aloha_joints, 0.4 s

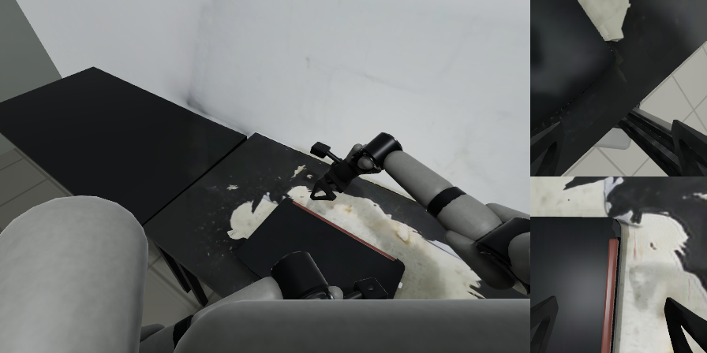R joints -22 24 -27 -86 -4 49 -56, 563 -100 119, 12 51 -85, 81 -55 -21, 88. L joints 6 31 -66 -136 0 85 -17, 179 -88 123, -18 -44 -88, -90 -28 32, 88. Torso joints 720. Base. Camera 64 60 708, 68 0 -73, 0 -100 -1
[0.098, 0.533, -1.157, -2.382, 0.009, 1.485, -0.305, 0.98, -0.377, 0.412, -0.466, -1.499, -0.072, 0.858, -0.978, 0.97, 0.720, 0.000, 0.000, 0.000]

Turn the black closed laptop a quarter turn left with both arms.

[0.098, 0.533, -1.158, -2.384, 0.010, 1.481, -0.304, 1.00, -0.377, 0.414, -0.472, -1.502, -0.071, 0.863, -0.978, 1.00, 0.720, 0.000, 0.000, 0.000]
